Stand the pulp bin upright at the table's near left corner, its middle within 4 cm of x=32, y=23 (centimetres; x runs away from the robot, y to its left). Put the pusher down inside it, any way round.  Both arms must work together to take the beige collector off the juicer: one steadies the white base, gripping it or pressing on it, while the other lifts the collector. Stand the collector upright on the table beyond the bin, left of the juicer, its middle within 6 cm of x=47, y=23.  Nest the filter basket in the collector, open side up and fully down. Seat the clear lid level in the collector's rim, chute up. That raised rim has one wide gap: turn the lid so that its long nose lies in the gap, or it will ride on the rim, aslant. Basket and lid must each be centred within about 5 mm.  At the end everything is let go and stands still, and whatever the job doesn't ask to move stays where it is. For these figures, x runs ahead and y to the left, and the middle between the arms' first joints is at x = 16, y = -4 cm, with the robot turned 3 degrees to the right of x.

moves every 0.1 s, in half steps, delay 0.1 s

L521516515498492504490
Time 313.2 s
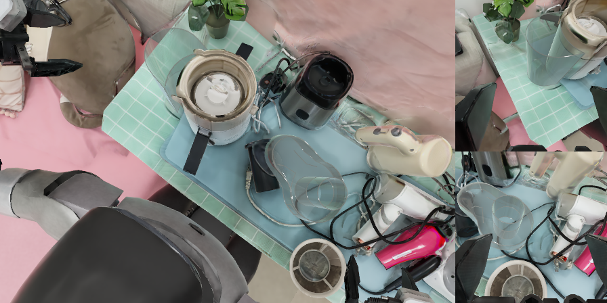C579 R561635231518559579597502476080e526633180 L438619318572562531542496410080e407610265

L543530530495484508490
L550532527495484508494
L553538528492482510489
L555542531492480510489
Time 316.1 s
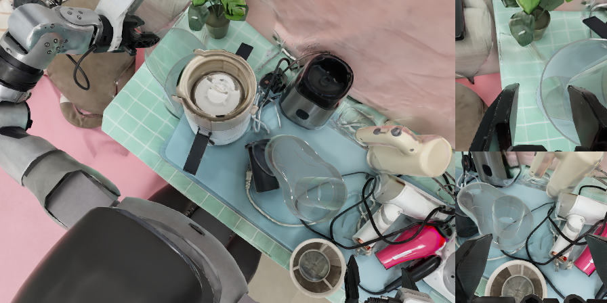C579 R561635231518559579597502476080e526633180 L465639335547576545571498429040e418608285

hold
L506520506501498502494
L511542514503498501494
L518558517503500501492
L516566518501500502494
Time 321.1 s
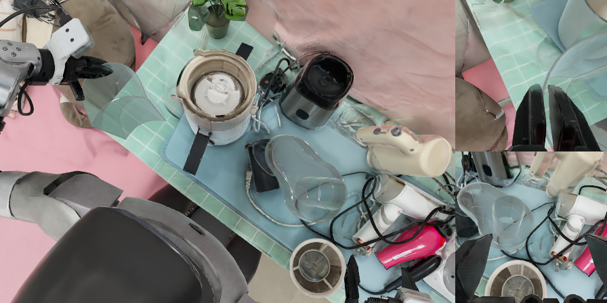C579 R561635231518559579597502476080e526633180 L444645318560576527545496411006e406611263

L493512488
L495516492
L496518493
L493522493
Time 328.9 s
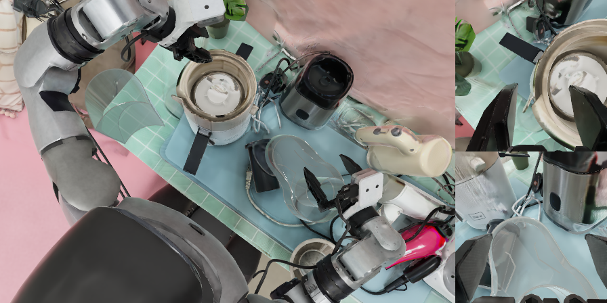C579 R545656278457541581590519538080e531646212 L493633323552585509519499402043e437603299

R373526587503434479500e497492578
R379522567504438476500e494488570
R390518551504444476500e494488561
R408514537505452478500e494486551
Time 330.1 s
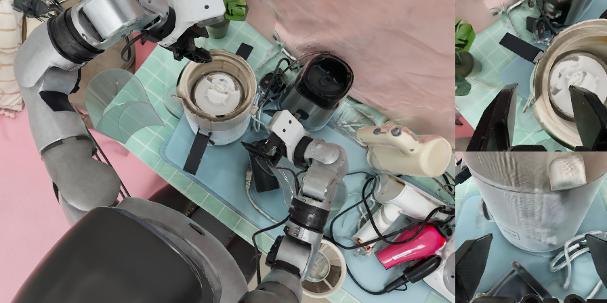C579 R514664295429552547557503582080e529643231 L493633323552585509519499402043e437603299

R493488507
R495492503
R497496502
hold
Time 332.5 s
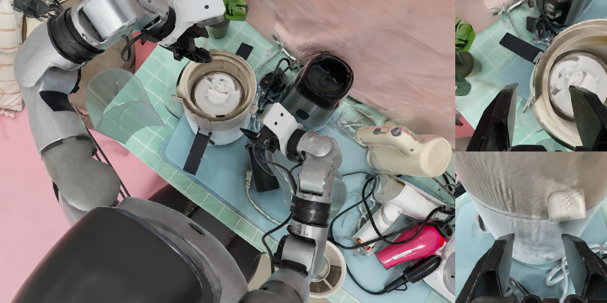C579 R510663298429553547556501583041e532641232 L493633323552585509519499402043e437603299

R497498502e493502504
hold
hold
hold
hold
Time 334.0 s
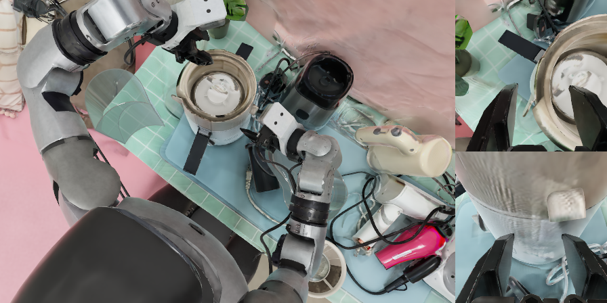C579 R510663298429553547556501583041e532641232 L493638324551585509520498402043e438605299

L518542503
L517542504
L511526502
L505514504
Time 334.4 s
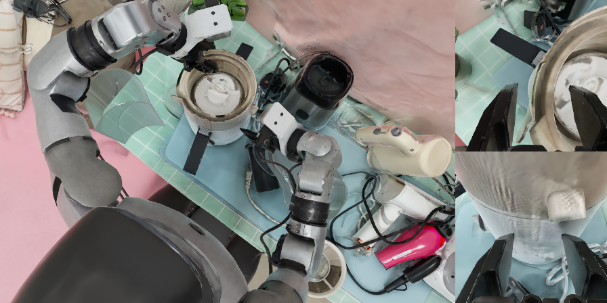C579 R510663298429553547556501583041e532641232 L496645323552585508518498402043e438609299

L501504502502500499460
L500504500502500499460
L498502501502500499471
L499500498500500500481
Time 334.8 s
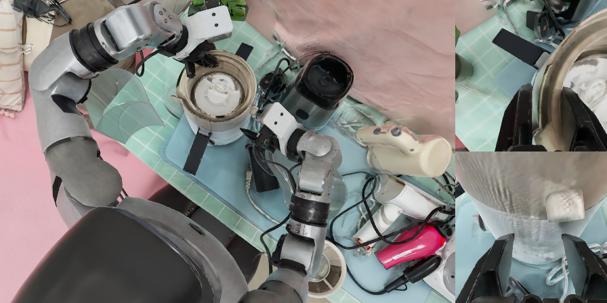C579 R510663298429553547556501583041e532641232 L496646324553584509519499402019e438610299

L499502498500500500481
L499502498500500500481
L500488500
L500474500
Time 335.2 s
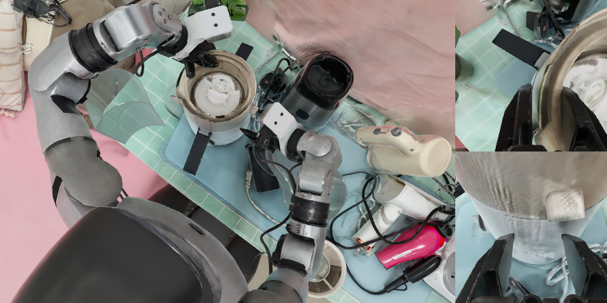C579 R510663298429553547556501583041e532641232 L496646324553584509519499402019e438610299

L500462500
L500456500
L500456500
L498458501
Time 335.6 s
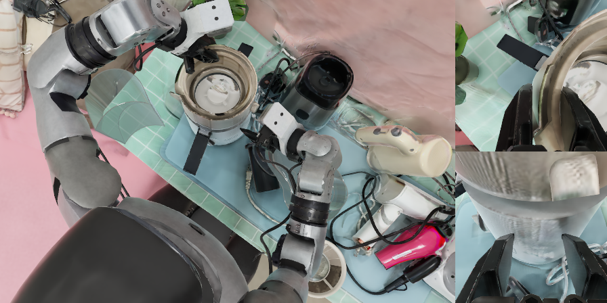C579 R510663298429553547556501583041e532641232 L496640324553584510519500402019e439607300

L498472501e502472499
L498486501e499480498
hold
L505498497
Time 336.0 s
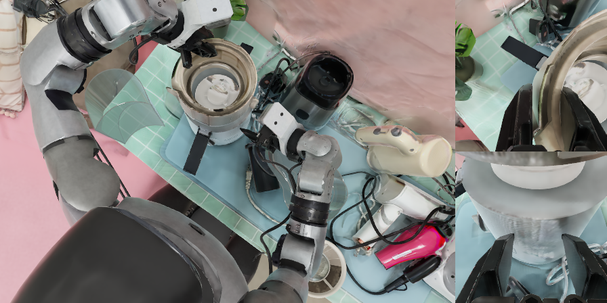C579 R510663298429553547556501583041e532641232 L495636324552585510519500402019e439603300

L504494502
L504492502
L502494503
L501496502
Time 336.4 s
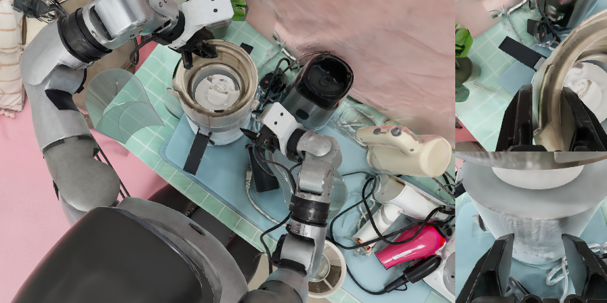C579 R510663298429553547556501583041e532641232 L496636324552585510519499402019e439603300

hold
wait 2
L476500518498494501490
L452502537498488501490
L434506553499480503490
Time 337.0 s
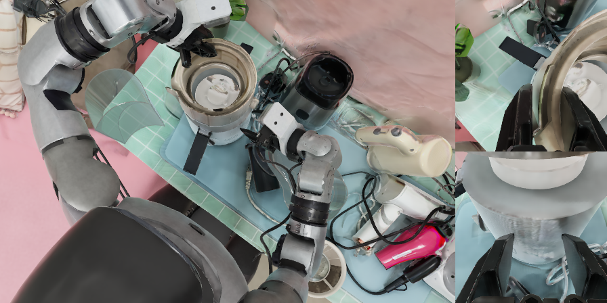C579 R510663298429553547556501583041e532641232 L494636325553584510521498402019e438603299

L433512552498482501490
L430512551497482502490
L430512554498482501490
L454510536499488503490
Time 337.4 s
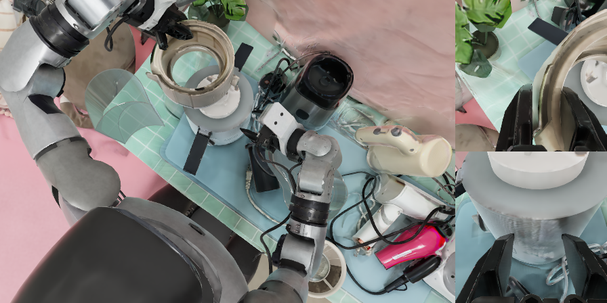C579 R510663298429553547556501583041e532641232 L482636334551584515532497405019e433601297

L451510535499486503490
L445510540497484502490
L429510552497480502490
L424522553498480504490
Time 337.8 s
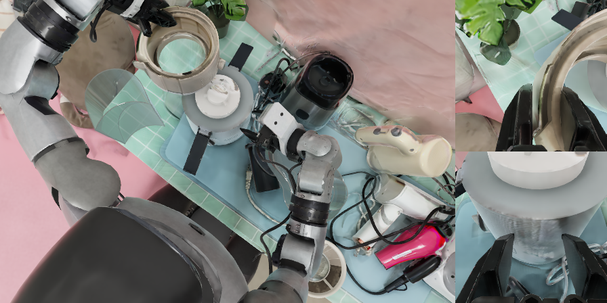C579 R510663298429553547556501583041e532641232 L474637341550585518540496408019e432601296

L426526551498480504490
L440528540498484504490
L461550525498490504490
L476572511498494504490
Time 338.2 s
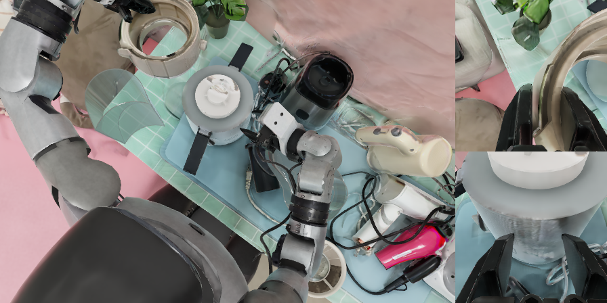C579 R510663298429553547556501583041e532641232 L463640349547585523549496413019e433602296

L489582505
L499576503
L500576504
L498582501
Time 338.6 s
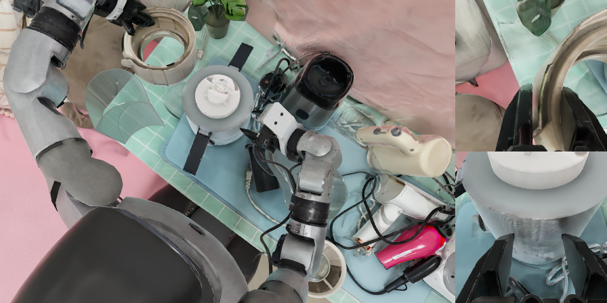C579 R510663298429553547556501583041e532641232 L461654350545586522551496414019e433608297

L499552503e503538498
L497552502e506538498
L496560505
L493566504
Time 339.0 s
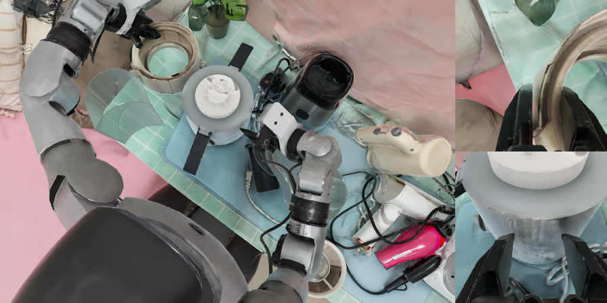C579 R510663298429553547556501583041e532641232 L462666350547586522550495414019e434614297

L490558504
L487548501
L487544499
L488542496
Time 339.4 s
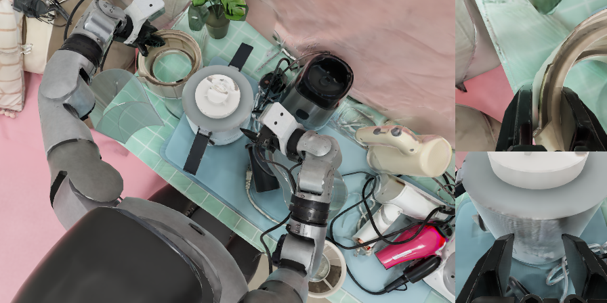C579 R510663298429553547556501583041e532641232 L462675350548585523551495414019e438620297

L488528496
L491514496
L492506495499502503522
L495506496499502503522
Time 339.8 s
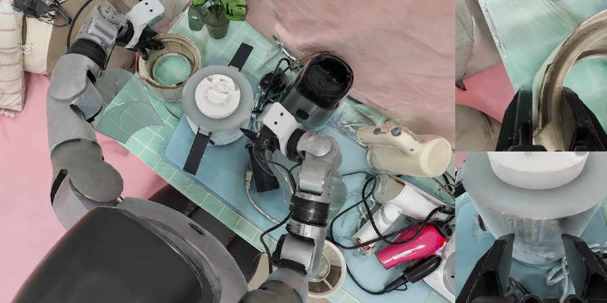C579 R510663298429553547556501583041e532641232 L462678351547585524551496414020e439622297

L495506496499502503518
L492508495
L492508495
L492506495
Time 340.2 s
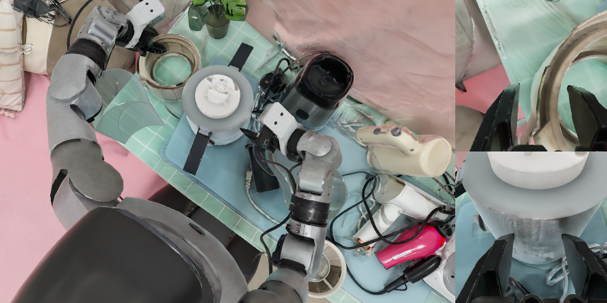C579 R510663298429553547556501583041e532641232 L462678350547585524551496414039e439622297

L495504496
L495478496
L498450497
L498430497
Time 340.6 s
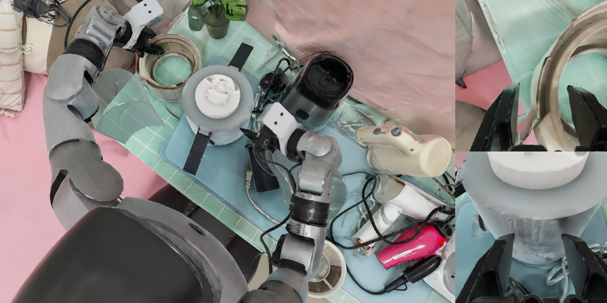C579 R510663298429553547556501583041e532641232 L460677350546586523551496414039e438621297

L504428495
L506454494
L508476497
L512492500
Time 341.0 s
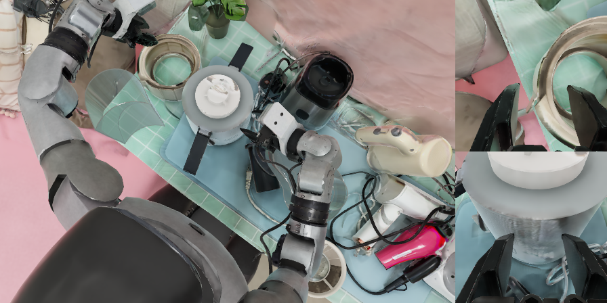C579 R510663298429553547556501583041e532641232 L459667349545586523551497414039e432615296

L504494502
L504494502
L505494504
L504494502
L503496501
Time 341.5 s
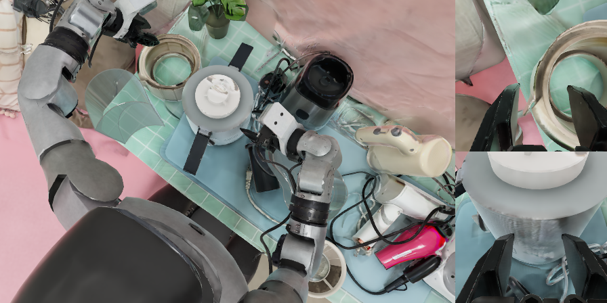C579 R510663298429553547556501583041e532641232 L460667349546586523551496414039e432615296

hold
hold
hold
hold
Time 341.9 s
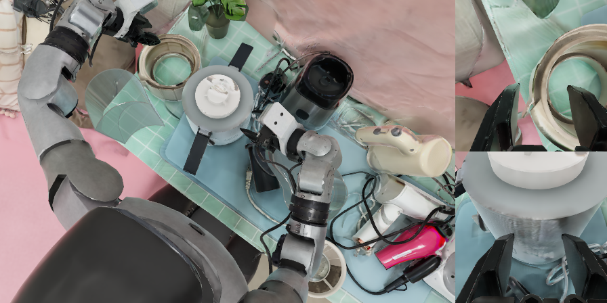C579 R510663298429553547556501583041e532641232 L460666349547585523550496414039e432615296

R512476490509500504500
R526450477518498510500
R537428465525496513500
R545426462525496513500
R529450475517496508500
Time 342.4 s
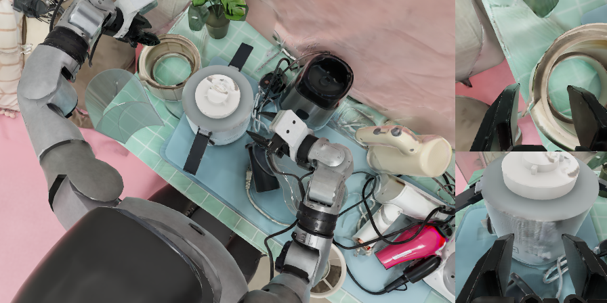C579 R514655295426544551555496583041e534642228 L460666349547586523550496414039e432615296

R516476488509498504500e518492484
R507494496e515492490
R502502496
hold
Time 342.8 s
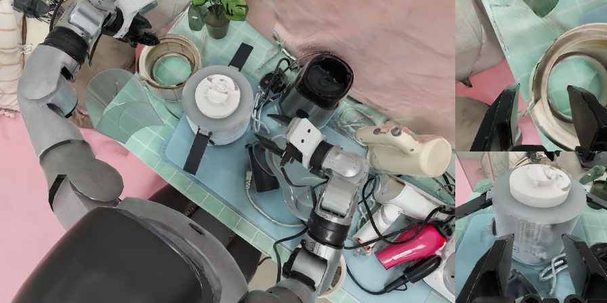C579 R517650293424539553554492584041e536641226 L460666349546586523550496414039e432615296

hold
R503502498
hold
hold
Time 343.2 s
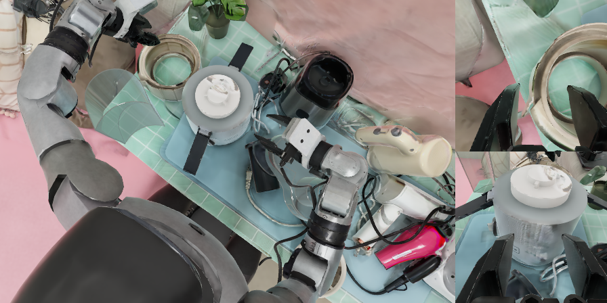C579 R516651292424539552554492584041e537641225 L460666349546586523550496414039e432615296

hold
R501502497e501500497
R497504492502502503500e500504488
R492508484505502508500e498508475
R484510475510502512500e496512460
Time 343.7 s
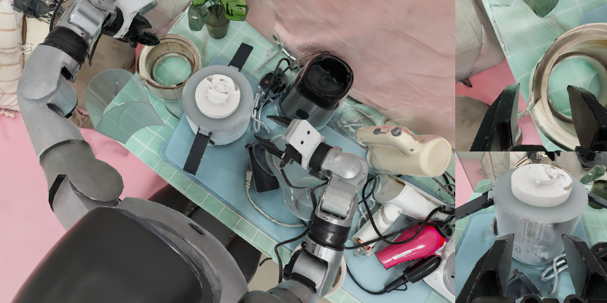C579 R516651292424538553555493583041e537641224 L460666349546586523550496414039e432615296

R477506467516502518500e493512448
R472500459518506524500e490512435
R469492451520510532500e485510424
R469480447521516541500e482504415
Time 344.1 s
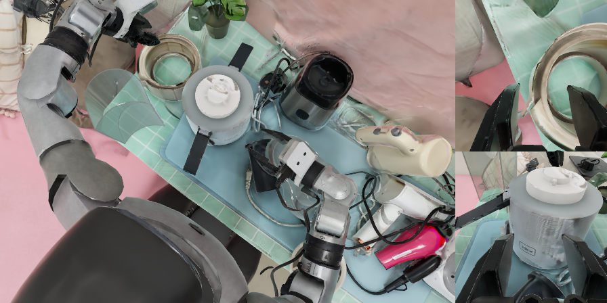C579 R513654285423526558559494581041e535643214 L460666349546586523550496414039e432615296

R476468444522524550500e478496410
R487456442520534558500e473488406
R506450442516546566500e470478403
R529448441509558570500e467468403
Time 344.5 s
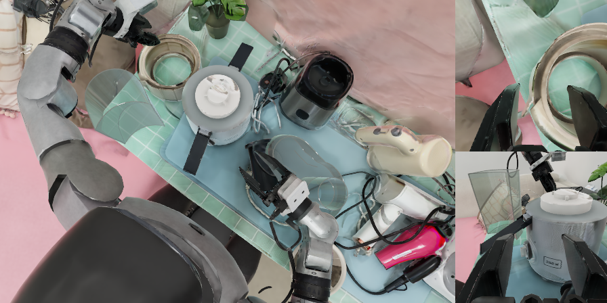C579 R510650274431498572572506569041e531642197 L460666349546586523550496414039e432615296

R555456441502570574500e466456408
R581472437493580575500e465448415
R601498427481588576500e468440423
R612526411470594573500e468434430
